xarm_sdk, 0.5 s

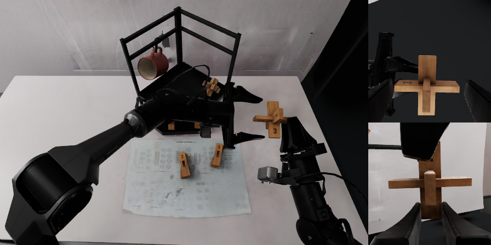R 286 -236 312, 94 16 31, -32 4 95, 24. L 306 -163 308, 2 -98 -21, 95 -5 31, 86. Camera 10 2 715, 57 2 -82, 2 -100 -1
right.set_servo_cartesian([285.8, -236.1, 312.0, 72.0, 4.9, 98.3])
right.set_gripper_position(206)
left.set_servo_cartesian([306.1, -163.3, 307.6, 124.0, 68.0, 33.0])
left.set_gripper_position(736)

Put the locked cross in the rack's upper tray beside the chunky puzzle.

right.set_gripper_position(101)
left.set_servo_cartesian([299.4, -163.1, 313.5, 123.1, 68.0, 30.9])
left.set_gripper_position(724)
